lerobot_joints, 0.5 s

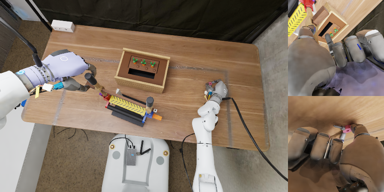R joints -36 -16 -8 -68 -36 -38 -6, 693 -430 10, 47 13 -87, -32 95 -3, 18, tips -60 -147 228, -58 -174 229, -30 -142 132, -10 -145 128, 10 -152 121. L joints 20 67 15 -126 11 8 -59, 516 172 368, -1 0 -100, 97 -25 -1, 28, tips -56 153 215, -54 192 217, -24 158 120, -4 160 116, 15 166 107. Camera 337 -46 882, 26 2 -96, 8 -100 0
{"right_j1.pos": -36.3, "right_j2.pos": -16.3, "right_j3.pos": -8.1, "right_j4.pos": -68.2, "right_j5.pos": -35.6, "right_j6.pos": -37.7, "right_j7.pos": -5.7, "right_grip.pos": 19, "right_thumb_x.pos": -59.7, "right_thumb_y.pos": -147.2, "right_thumb_z.pos": 228.2, "right_index_x.pos": -57.7, "right_index_y.pos": -174.4, "right_index_z.pos": 229.5, "right_middle_x.pos": -30.1, "right_middle_y.pos": -141.9, "right_middle_z.pos": 132.0, "right_ring_x.pos": -9.6, "right_ring_y.pos": -144.8, "right_ring_z.pos": 128.3, "right_little_x.pos": 9.7, "right_little_y.pos": -151.8, "right_little_z.pos": 120.8, "left_j1.pos": 19.8, "left_j2.pos": 67.1, "left_j3.pos": 14.8, "left_j4.pos": -126.5, "left_j5.pos": 11.2, "left_j6.pos": 7.5, "left_j7.pos": -59.0, "left_grip.pos": 30, "left_thumb_x.pos": -56.0, "left_thumb_y.pos": 153.5, "left_thumb_z.pos": 215.0, "left_index_x.pos": -54.5, "left_index_y.pos": 191.5, "left_index_z.pos": 216.5, "left_middle_x.pos": -24.4, "left_middle_y.pos": 157.6, "left_middle_z.pos": 119.7, "left_ring_x.pos": -3.6, "left_ring_y.pos": 159.5, "left_ring_z.pos": 116.1, "left_little_x.pos": 15.4, "left_little_y.pos": 165.6, "left_little_z.pos": 107.5}

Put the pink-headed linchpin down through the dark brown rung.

{"right_j1.pos": -37.3, "right_j2.pos": -17.3, "right_j3.pos": -8.4, "right_j4.pos": -74.1, "right_j5.pos": -36.8, "right_j6.pos": -41.8, "right_j7.pos": -2.3, "right_grip.pos": 0, "right_thumb_x.pos": -59.7, "right_thumb_y.pos": -147.2, "right_thumb_z.pos": 228.2, "right_index_x.pos": -57.7, "right_index_y.pos": -174.4, "right_index_z.pos": 229.5, "right_middle_x.pos": -30.1, "right_middle_y.pos": -142.0, "right_middle_z.pos": 132.0, "right_ring_x.pos": -9.5, "right_ring_y.pos": -144.7, "right_ring_z.pos": 128.4, "right_little_x.pos": 9.7, "right_little_y.pos": -151.9, "right_little_z.pos": 120.7, "left_j1.pos": 19.8, "left_j2.pos": 67.1, "left_j3.pos": 14.8, "left_j4.pos": -126.5, "left_j5.pos": 11.2, "left_j6.pos": 7.6, "left_j7.pos": -59.0, "left_grip.pos": 32, "left_thumb_x.pos": -55.9, "left_thumb_y.pos": 153.7, "left_thumb_z.pos": 214.9, "left_index_x.pos": -54.4, "left_index_y.pos": 191.3, "left_index_z.pos": 216.5, "left_middle_x.pos": -24.4, "left_middle_y.pos": 157.6, "left_middle_z.pos": 119.7, "left_ring_x.pos": -3.6, "left_ring_y.pos": 159.6, "left_ring_z.pos": 116.0, "left_little_x.pos": 15.4, "left_little_y.pos": 165.7, "left_little_z.pos": 107.4}
